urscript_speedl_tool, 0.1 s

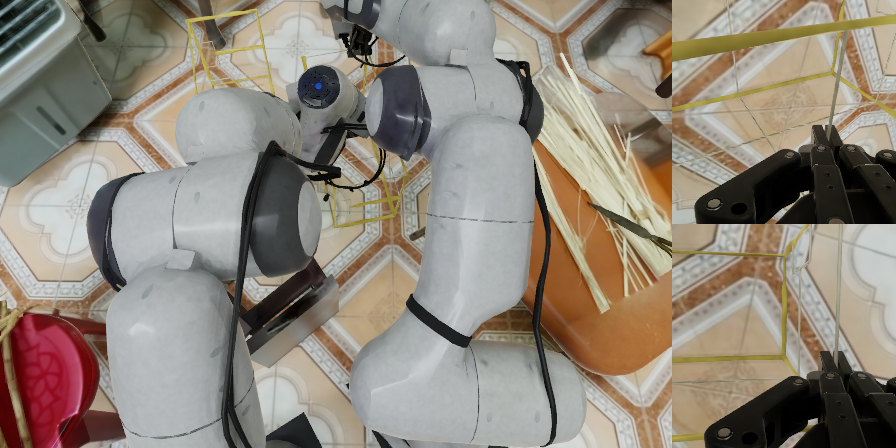R 41 843 806, -23 97 10, -20 -15 97, 4. L 39 838 617, 19 86 48, -19 -44 87, 4. Camera 1058, 0 93 37, 100 0 0

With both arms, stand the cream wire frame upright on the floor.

speedl(in_tool([0.009, 0.002, -0.029, 0.00, 0.00, 0.00]), a=5) # right
rq_move(255) # right
speedl(in_tool([-0.005, 0.009, -0.021, 0.00, 0.00, 0.00]), a=5) # left
rq_move(255) # left
